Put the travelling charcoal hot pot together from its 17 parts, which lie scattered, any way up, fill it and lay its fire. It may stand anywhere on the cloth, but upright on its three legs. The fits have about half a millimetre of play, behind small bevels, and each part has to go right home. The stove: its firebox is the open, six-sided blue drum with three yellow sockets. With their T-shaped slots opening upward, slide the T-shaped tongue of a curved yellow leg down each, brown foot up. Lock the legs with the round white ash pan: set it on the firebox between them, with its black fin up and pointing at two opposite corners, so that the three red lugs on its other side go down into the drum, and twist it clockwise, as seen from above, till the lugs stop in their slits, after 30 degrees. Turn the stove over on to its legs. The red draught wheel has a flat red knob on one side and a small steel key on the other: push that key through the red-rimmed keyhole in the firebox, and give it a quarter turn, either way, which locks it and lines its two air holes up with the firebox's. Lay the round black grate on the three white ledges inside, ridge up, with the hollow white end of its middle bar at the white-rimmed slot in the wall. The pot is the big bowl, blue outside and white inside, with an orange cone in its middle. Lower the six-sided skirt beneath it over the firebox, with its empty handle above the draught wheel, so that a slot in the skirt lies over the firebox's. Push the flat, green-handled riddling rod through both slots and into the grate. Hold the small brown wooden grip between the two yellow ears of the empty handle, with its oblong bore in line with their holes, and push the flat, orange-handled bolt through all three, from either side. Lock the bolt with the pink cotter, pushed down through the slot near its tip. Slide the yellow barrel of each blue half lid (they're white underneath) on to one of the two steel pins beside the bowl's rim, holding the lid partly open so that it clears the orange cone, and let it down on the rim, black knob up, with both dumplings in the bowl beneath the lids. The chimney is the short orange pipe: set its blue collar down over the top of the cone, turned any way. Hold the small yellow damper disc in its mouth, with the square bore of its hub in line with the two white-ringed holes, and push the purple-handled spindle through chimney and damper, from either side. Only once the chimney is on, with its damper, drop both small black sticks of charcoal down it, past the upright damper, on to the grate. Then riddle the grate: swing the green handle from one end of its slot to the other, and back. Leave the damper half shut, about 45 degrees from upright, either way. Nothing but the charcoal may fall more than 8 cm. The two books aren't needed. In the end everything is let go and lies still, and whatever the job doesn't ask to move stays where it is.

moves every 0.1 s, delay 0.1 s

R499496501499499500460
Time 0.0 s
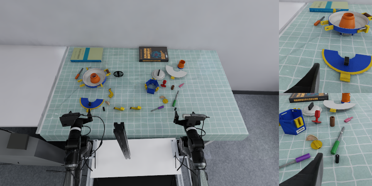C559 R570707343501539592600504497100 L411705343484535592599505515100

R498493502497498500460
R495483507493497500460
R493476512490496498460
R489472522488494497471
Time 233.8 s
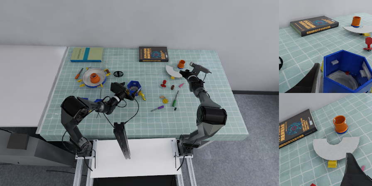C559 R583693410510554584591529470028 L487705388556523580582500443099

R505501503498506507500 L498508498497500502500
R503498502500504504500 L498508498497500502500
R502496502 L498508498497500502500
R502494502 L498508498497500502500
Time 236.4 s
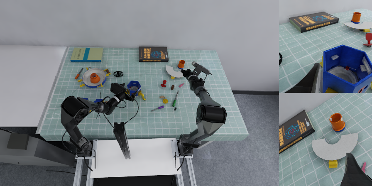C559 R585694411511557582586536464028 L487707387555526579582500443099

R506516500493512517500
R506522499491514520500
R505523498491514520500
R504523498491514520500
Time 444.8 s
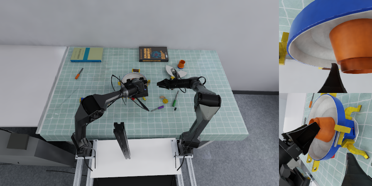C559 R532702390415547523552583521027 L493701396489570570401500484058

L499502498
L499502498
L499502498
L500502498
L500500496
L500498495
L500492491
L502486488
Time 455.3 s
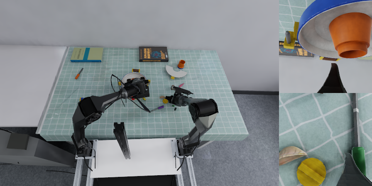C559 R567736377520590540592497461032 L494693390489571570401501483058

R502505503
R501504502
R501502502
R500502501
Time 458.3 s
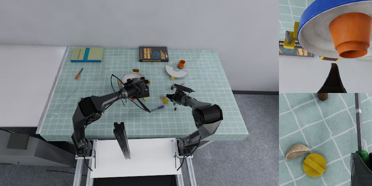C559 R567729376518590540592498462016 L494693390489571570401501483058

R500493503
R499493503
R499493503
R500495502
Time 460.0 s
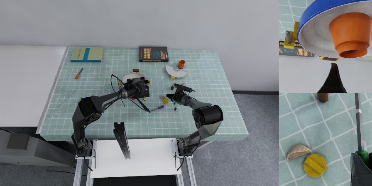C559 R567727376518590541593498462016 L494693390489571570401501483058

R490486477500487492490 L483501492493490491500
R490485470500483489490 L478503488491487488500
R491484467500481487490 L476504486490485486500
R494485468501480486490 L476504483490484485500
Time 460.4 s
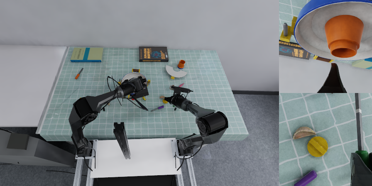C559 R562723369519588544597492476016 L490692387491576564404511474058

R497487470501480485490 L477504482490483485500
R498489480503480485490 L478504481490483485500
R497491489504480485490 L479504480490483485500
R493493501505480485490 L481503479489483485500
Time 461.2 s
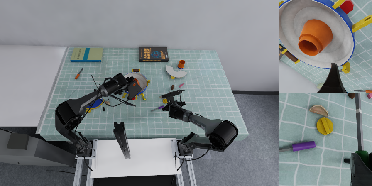C559 R557717363521578559591463517016 L478690374501589545427531439058

R478498514506479487490 L488502477489483485500
R475498512506479489490 L492502480489483485500
R472498511506479490490 L496503483488483485500
R470498509505479490490 L501504489488483484500
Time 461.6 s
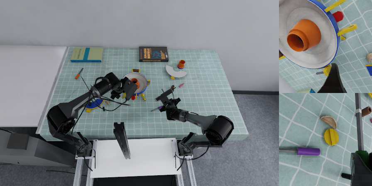C559 R550716367517571568578448535016 L475689367509593536445535424058

R469499508505479490490 L505505493488483484500
R467499507506478490490 L508504497489483484500
R465498506506478491490 L511503501490483484500
R465499504506479492490 L512501504490483484500
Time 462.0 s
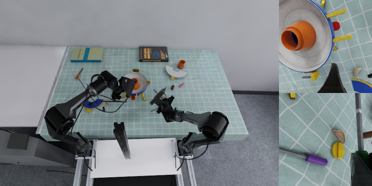C559 R542717369509566574561437549016 L476689365519595527465532412058

R465499503505480493490 L513500505490483484500
R468499504504484494490 L513499507490483484500
R471499506503488496490 L514498509490483484500
R476498507502493498490 L514497511490482483500
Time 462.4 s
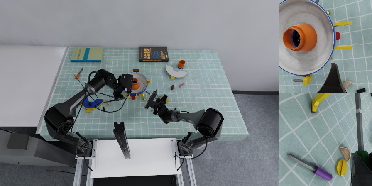C559 R532717370499563578544431557016 L479688365530593521486526404058

R481498508502496499490 L514496512490482483500
R486498507 L513496513490483484500
R490498505 L511496513491484486500
R493498504 L509497512493487488500
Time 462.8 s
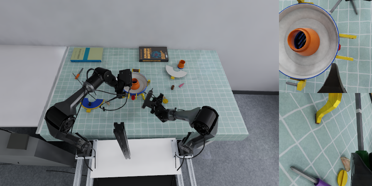C559 R527717372496562578541430558016 L483686367542589518507516402058

R494498502 L508497512494489490500
R496498502 L507497512494490491500
R496497502 L507498512494489491500
R496497502 L505500510495492493500
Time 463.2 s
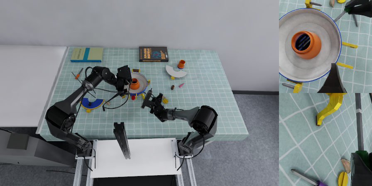C559 R526717372496562578541429558016 L485683368548586517518509402058

R497498502 L504500510496493494500
R497498501 L504500510497493495500
R497498501 L503501509497494496500
R497498501 L503502508498496497500
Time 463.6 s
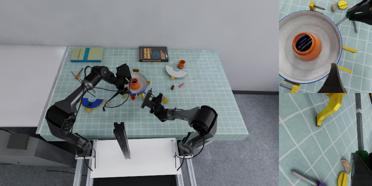C559 R526717372496562578541429558016 L486682369552584517524504403058

R497498502 L502503508499497498500
R497498502 L502504507499497498500
R497498502 L501504507499497499500
R498498502 L501504507499497499500
R498498501 L501504507499497499500
R498498501 L501504507
R498498501 L501504507
R498498501 L501504507
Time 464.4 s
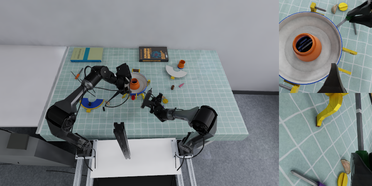C559 R526717373496562578540429558016 L486682370553583517526503403058

R498498501 L501503506
R498498501 L501502504
R498498501
R498498501
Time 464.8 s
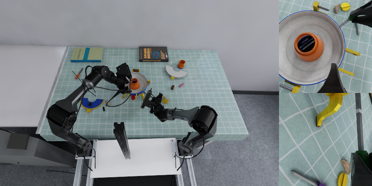C559 R526717373496562578540429558016 L486683371553583517527503404058

R498498501
R499498501
hold
hold
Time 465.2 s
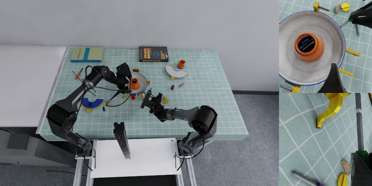C559 R525717373495562578540429558016 L487683371553583517528502404058

hold
R501499502
R501499502
R500499502
R499500501
R498500501
R498500502
R499499502
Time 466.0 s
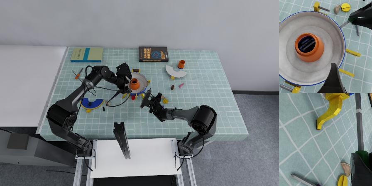C559 R524717373495562579540429558016 L487683371553583517528502404058

hold
hold
hold
hold
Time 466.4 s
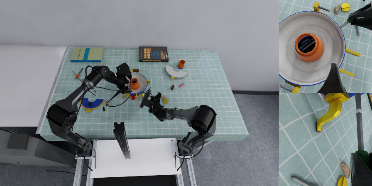C559 R524717373495561579540429558016 L487683371553583517528502404058

hold
hold
hold
hold
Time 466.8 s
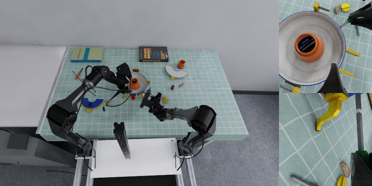C559 R524717373495561579540429558016 L487683371553583517528502404058

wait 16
R499500500499501500490
hold
hold
hold
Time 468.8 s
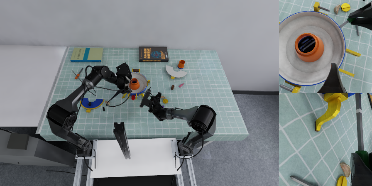C559 R524716374496562578541429558016 L487683371553583517528502404058

hold
hold
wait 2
R499500499500500500508
hold
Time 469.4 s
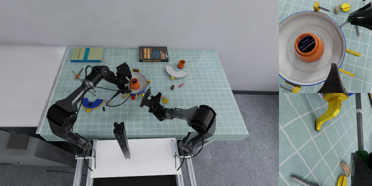C559 R524717374496562578541429558016 L487683371553583517528502404058

R498500500
R498500501
R497500502
R497500502
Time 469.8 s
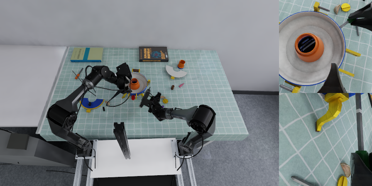C559 R523717374496562578541429558016 L487683371553583517528502404058

R497500502
R497500502
R497500502
R497500502
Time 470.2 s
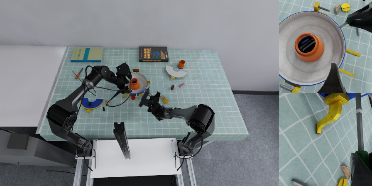C559 R522717374496562578541429558016 L487683371553583517528502404058

R498500501
hold
hold
hold
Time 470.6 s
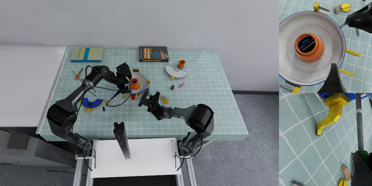C559 R522717375496562578541429558016 L487683371553583517528502404058

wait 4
R500500501
R501500501
R500500502
R499500502
R498500503
R498500503
R498500503
R497500502
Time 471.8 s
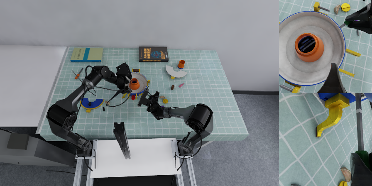C559 R521717375496562578541429558016 L487683371553583517528502404058

R497500502
R498500502
R499500502
R499500502
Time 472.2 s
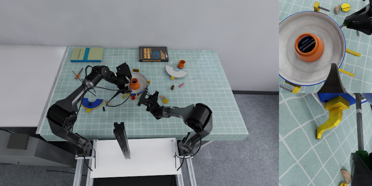C559 R520717376496562578540429558016 L487683371553583517528502404058

hold
hold
hold
hold
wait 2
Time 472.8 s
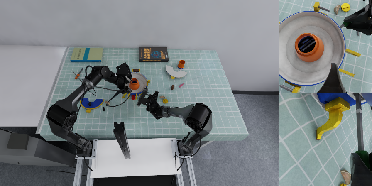C559 R520717376496562578540429558016 L487683371553583517528502404058

R499500501
hold
R497500502
R495500503
R494500504
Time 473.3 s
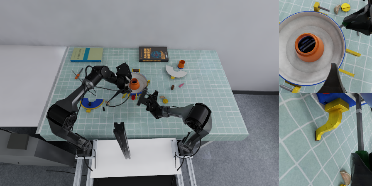C559 R519717377496562578540429558016 L487683371553583517528502404058

R494500504
R495500503
R496500502
R497500501
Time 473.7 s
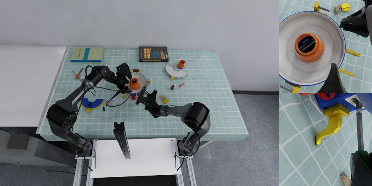C559 R518717378496562578540429558016 L487683371553583517528502404058

R498500501
hold
hold
hold
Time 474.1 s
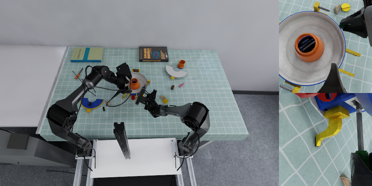C559 R517717378496562578540429558016 L487683371553583517528502404058

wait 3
R499500500
R498500501
R496500501
R495500501
R495500501
R495500501
R497500500
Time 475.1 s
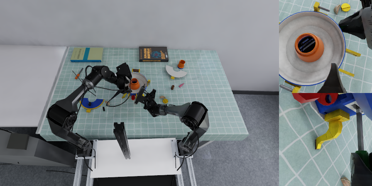C559 R516717379496562578541429558016 L487683372553583517528502404058

R498500500
hold
hold
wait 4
R499500500500500500514
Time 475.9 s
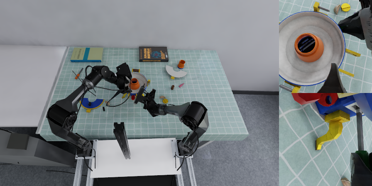C559 R516717379497562578541430558016 L487683372553583517528502404058

R499500500500500500512
R500500500500500499506
R501501499
R502501498
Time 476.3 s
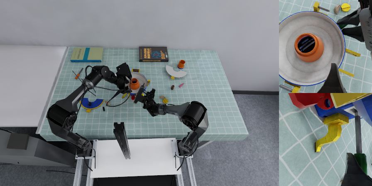C559 R515716380496562578541430558027 L487683372553583517528502404058

R502502498
R503501498
R503501498
R503499496
R503497493
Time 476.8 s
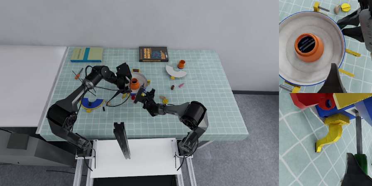C559 R514716380496562578541430558027 L487683372553583517528502404058

R504492487
R505487483
R506488483
R507492486
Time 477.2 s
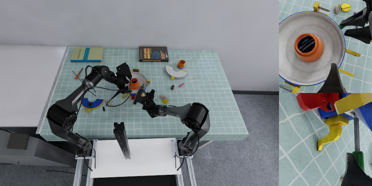C559 R514714377496562578541430558027 L487683372553583517528502404058

R507497491
R507499494
R507500496
R507500497
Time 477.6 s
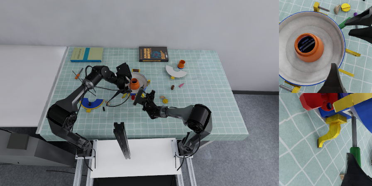C559 R514712374496562578541430558027 L487683372553583517528502404058

R506500497
R506501497
R506501497
R506501497
R506501497
R506500497
R505500498
R503500499
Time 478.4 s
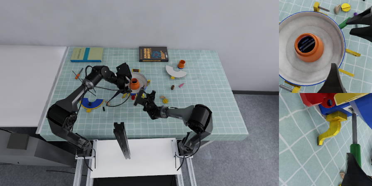C559 R515712374497562578540429558027 L487683372553583517528502404058

R502500499
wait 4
R508500497498501500508
R513500494496502500508
R523501486492503500505
R530503479488504501500
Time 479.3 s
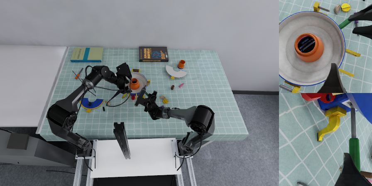C559 R518712372498564577541431559035 L487683372553583517528502404058

R524503482490503501500
R521505477488502503500
R520506472486500505500
R518505473487500505500
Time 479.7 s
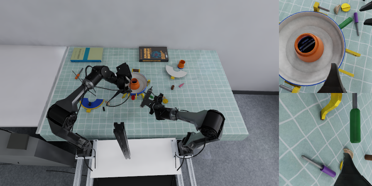C559 R527712365501572569545438564036 L487683372553583517528502404058

R516506475488500508500
R513507478489500511500
R512508491493503515500
R509507503497506517500
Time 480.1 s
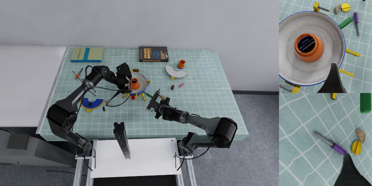C559 R535714357497581559552451570036 L487683372553583517528502404058

R508507515501509520500
R508506521503510521500
R509505521503511522500
R509504520503511522500
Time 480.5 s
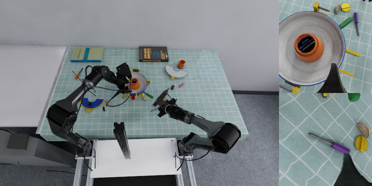C559 R540717360489580559568463563036 L487683372553583517528502404058

R509504516503510522500
R508505513502510522500
R508505508501509522500
R507504506500509522500
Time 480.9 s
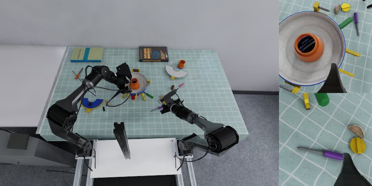C559 R546719365480575563584479551036 L487683372553583517528502404058

R503503505500507523500
R499503505499506523500
R495503514501505522500
R493503524503505521500
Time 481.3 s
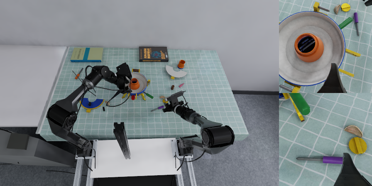C559 R548721366471569566591500541036 L487683372553583517528502404058

R500504534507507516500
R507504541511509511500
R511502541511509507500
R518502539512511502500
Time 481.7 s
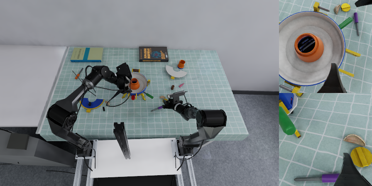C559 R549725375466562571593514533036 L487683372553583517528502404058

R524504537512512499500
R527505534512512497500
R521501526509509498500
R519500521508508497500
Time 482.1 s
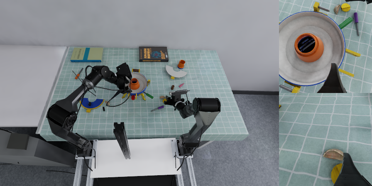C559 R556729384476557579597510522036 L487683372553583517528502404058

R518501517507507497500
R519502516507507496500
R517501515507506497500
R514499514506505497500
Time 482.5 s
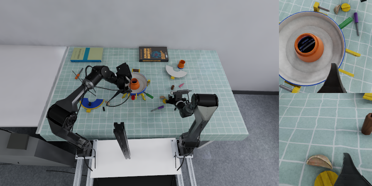C559 R561731387484555582599506516036 L487683372553583517528502404058

R512498513506504497500
R508497510505503498500
R508497509505503498500
R509497509505503498500
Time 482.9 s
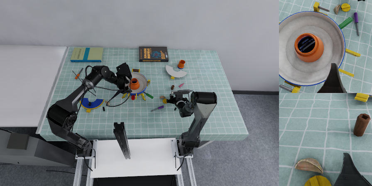C559 R564732389488554584599503512036 L487683372553583517528502404058

R510498509505503498500
R510498509505503498500
R508497509504503498500
R505496508504502499500
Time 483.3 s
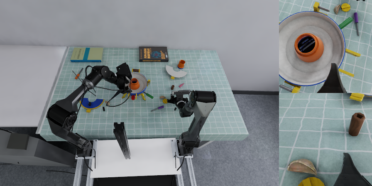C559 R566733390491553584600501510036 L487683372553583517528502404058

R504495507504501499500
R503496506504500500500
R502496506504500500500
R502495506504500500500
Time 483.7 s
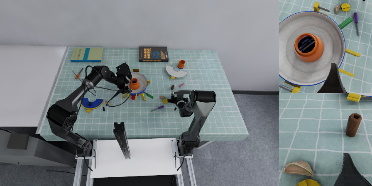C559 R567733390493553585600500508036 L487683372553583517528502404058

R501495506504500500500
R501495506504500500500
R501495506504500500500
R501495506504500500500
R501495505503500500500
R501496505
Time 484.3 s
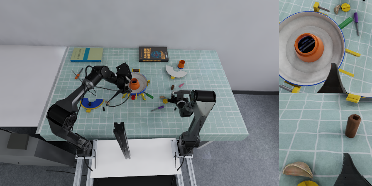C559 R567733391493552585600500508036 L487683372553583517528502404058

R501498503
R501498502
R501498502
R501498502
R501498501
R500499501
hold
R500498501
R500498501
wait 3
R499498504501501499500
R498498507501503499500
R497498513501507499500
